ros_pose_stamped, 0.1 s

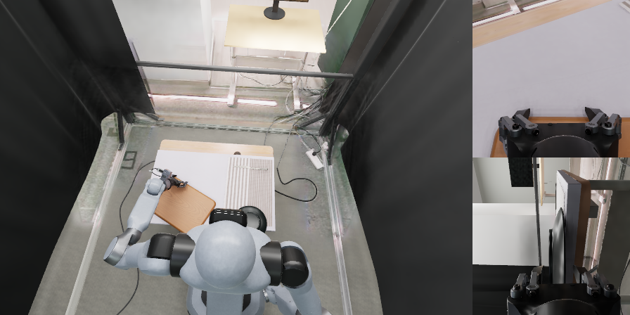R 179 -140 12, 93 37 -1, 0 -1 -100, 48. L 508 339 8, 53 -26 -81, -44 -90 0, 88. Camera -84 -15 1417, 48 1 -88, 7 -100 3
right_pose: {position: {x: 0.1789, y: -0.1397, z: 0.0125}, orientation: {x: -0.589, y: 0.395, z: -0.396, w: 0.583}}
right_gripper: {position: 0.0477}
left_pose: {position: {x: 0.5082, y: 0.3394, z: 0.0079}, orientation: {x: 0.926, y: -0.212, z: 0.304, w: 0.070}}
left_gripper: {position: 0.0885}

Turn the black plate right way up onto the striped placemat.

right_pose: {position: {x: 0.1869, y: -0.1348, z: 0.0133}, orientation: {x: -0.589, y: 0.395, z: -0.396, w: 0.583}}
right_gripper: {position: 0.0141}
left_pose: {position: {x: 0.4917, y: 0.3506, z: 0.0082}, orientation: {x: 0.929, y: -0.201, z: 0.303, w: 0.064}}
left_gripper: {position: 0.0898}
